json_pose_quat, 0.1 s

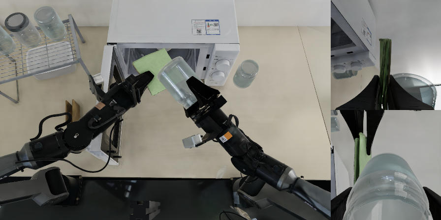R 211 -90 367, 71 66 26, -13 -25 96, 75. L 250 8 358, 75 -65 -15, -5 -27 96, 8. Camera -47 -48 866, 38 2 -93, 1 -100 -2
{"right": {"position": [0.211, -0.090, 0.367], "rotation": [0.282, 0.269, 0.544, 0.743], "gripper": 0.075}, "left": {"position": [0.250, 0.008, 0.358], "rotation": [0.557, 0.721, 0.230, 0.342], "gripper": 0.008}}

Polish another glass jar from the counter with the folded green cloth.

{"right": {"position": [0.210, -0.088, 0.366], "rotation": [0.068, 0.402, 0.454, 0.792], "gripper": 0.034}, "left": {"gripper": 0.000}}
